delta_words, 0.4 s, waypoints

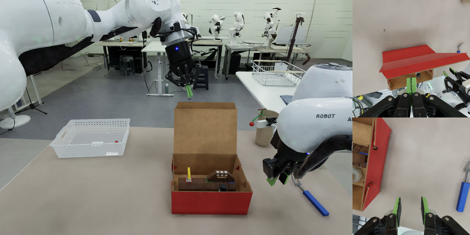R 302 431 427, -3 99 13, 97 0 26, 36. L 48 238 627, 30 94 -18, 95 -30 -1, 1. Camera 540, 1 47 88, 100 -1 0

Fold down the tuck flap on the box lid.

R right 152 down 38 away 1 tipaway 7 cw 5 tipleft 2 close 1 L down 1 tipaway 0 close 1
